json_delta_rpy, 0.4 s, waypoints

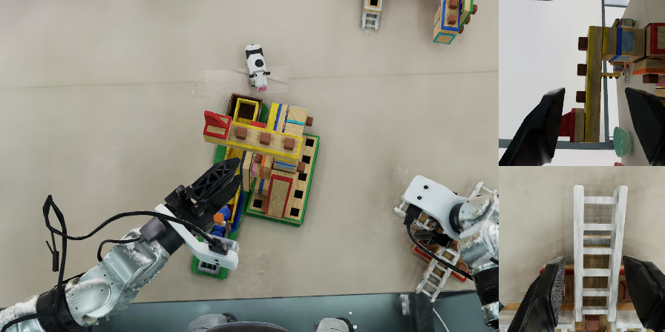R 260 -295 24, 17 23 -96, 82 -58 1, 50. L 284 19 248, 67 -74 -5, -9 -2 -100, 51. Camera 78 5 928, 31 -1 -95, -2 -100 0

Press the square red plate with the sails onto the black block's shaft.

{"right": {"position": {"x": -0.1, "y": 0.0, "z": 0.0}, "rotation": {"roll": 0.0, "pitch": 0.1, "yaw": 0.1}, "grip": 0.62}, "left": {"position": {"x": 9.0, "y": -10.3, "z": 0.8}, "rotation": {"roll": 2.1, "pitch": -3.0, "yaw": 2.1}}}
